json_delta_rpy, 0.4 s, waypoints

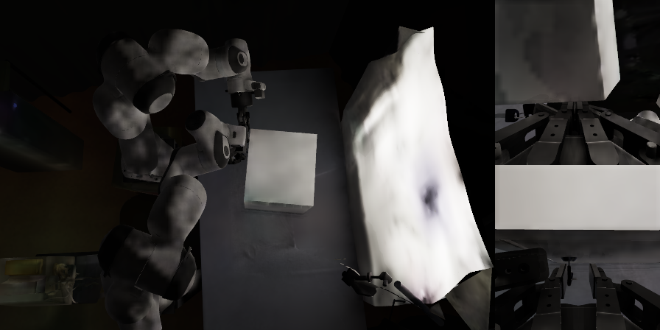R 333 230 161, 39 -6 -92, -12 -99 2, 25. L 348 270 214, 7 -94 -33, -15 -34 93, 1. Camera 345 -128 1499, 0 23 -97, 100 -4 0

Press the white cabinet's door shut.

{"right": {"position": {"x": 3.8, "y": 9.1, "z": -11.2}, "rotation": {"roll": 1.1, "pitch": 1.4, "yaw": 0.1}, "grip": 0.01}, "left": {"position": {"x": 0.9, "y": -1.1, "z": 2.0}, "rotation": {"roll": -0.3, "pitch": 0.1, "yaw": 0.0}, "grip": 0.00}}
